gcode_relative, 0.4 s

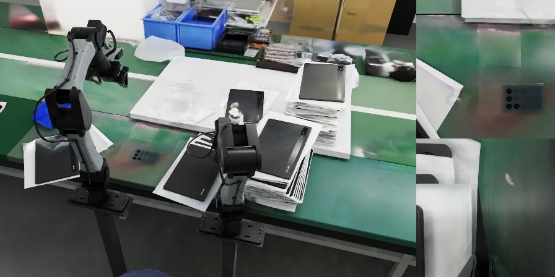R 270 -176 32, 55 -8 -83, -16 -99 -1, 9. L 279 271 291, 44 -2 -90, 1 -100 2, 96. Camera -739 -362 1007, 74 21 -64, 27 -96 0

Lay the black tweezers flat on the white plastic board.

T1 G91 G1 X25.6 Y57.1 Z37.3 A-0.4 B4.3 C-13.0 S0.0
T2 G91 G1 X98.0 Y-41.4 Z-6.7 A-17.0 B-4.6 C4.5 S81.7
